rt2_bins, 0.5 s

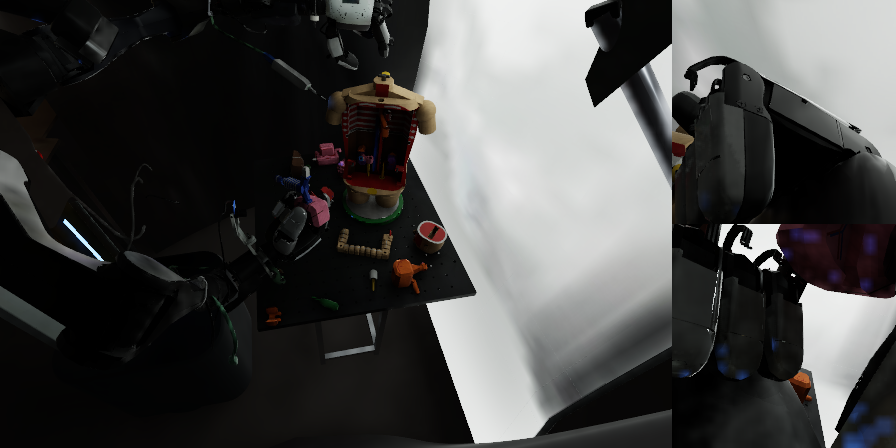R 396 -165 211, 62 -55 56, -76 -61 24, 41, tips 50 112 75, 54 47 80, 28 80 14, 41 79 -2, 54 79 -14. L 579 132 317, 28 -35 -90, 85 -34 40, 46, tips 38 -111 75, 38 -38 78, 23 -73 15, 37 -72 0, 52 -72 -12. Camera 352 -564 630, 14 64 -76, 97 -23 -2

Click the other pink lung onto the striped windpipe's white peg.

0 128 128 128 128 128 128 189 128 128 128 128 128 128 128 128 128 128 128 128 128 128 128 112 143 84 123 169 161 121 128 128 128 128 128 128 128 128 128 128 128 128 128 128 128
